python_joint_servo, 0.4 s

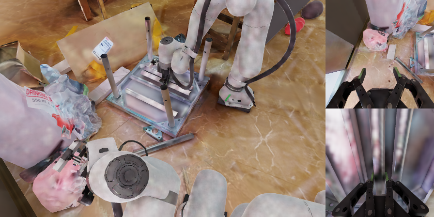R joints 11 11 2 -151 0 161 21, 416 -291 37, -1 1 -100, -12 -99 0, 32. L joints 5 -63 6 -160 1 127 10, 351 441 412, 50 0 -87, 0 -100 0, 85. Camera 100 490 1024, 22 -50 -84, -92 -40 0
right.servo_j([0.199, 0.193, 0.026, -2.628, 0.007, 2.815, 0.368])
right.gripper.move(0.032)
left.servo_j([0.087, -1.098, 0.100, -2.788, 0.016, 2.209, 0.182])
left.gripper.move(0.085)

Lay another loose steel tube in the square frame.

right.servo_j([0.198, 0.240, 0.021, -2.585, -0.002, 2.830, 0.366])
right.gripper.move(0.000)
left.gripper.move(0.086)
